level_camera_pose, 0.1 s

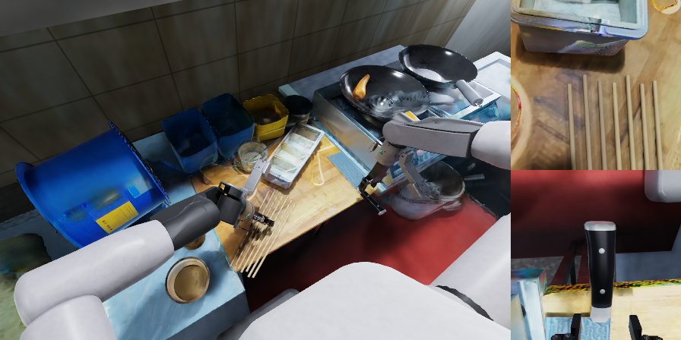R 392 694 434, -1 100 -4, -91 -3 -42, 45. L 14 730 331, 30 92 25, 87 -16 -47, 70. Camera 746, 0 81 59, 100 0 0
R598673359499600496409497458045 L504682333530592525587484453070

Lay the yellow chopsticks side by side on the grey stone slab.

R598673359498600496409497458046 L506682331531592525586484452070
